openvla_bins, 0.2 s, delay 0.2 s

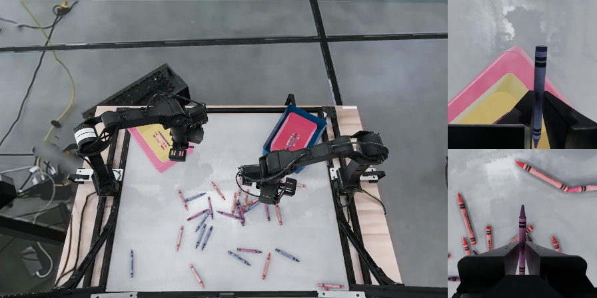R 157 144 986, 0 42 91, 97 23 -11, 7. L -160 -14 1033, -1 42 91, -8 91 -42, 7. Camera 1036, 0 -42 -91

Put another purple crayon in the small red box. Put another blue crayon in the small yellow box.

147 90 136 127 133 140 0 108 113 138 126 149 177 0
